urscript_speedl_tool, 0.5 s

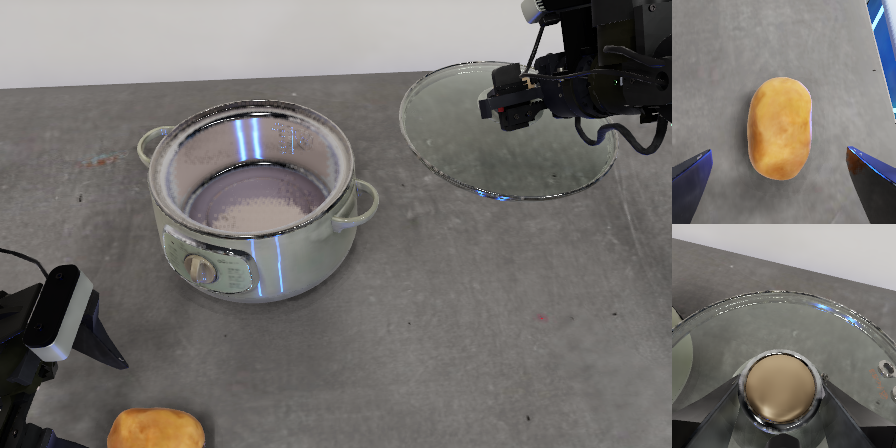R 187 384 538, -29 60 74, 93 1 35, 45. L -207 510 249, 52 86 0, -4 3 -100, 81. Camera 610, 0 74 68, 100 0 0

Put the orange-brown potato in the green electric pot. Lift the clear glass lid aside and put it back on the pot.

speedl(in_tool([0.000, 0.000, 0.000, 0.00, 0.00, 0.00]), a=5) # right
rq_move(255) # right
speedl(in_tool([-0.012, 0.009, 0.115, 0.03, -0.04, -0.02]), a=5) # left
rq_move(17) # left
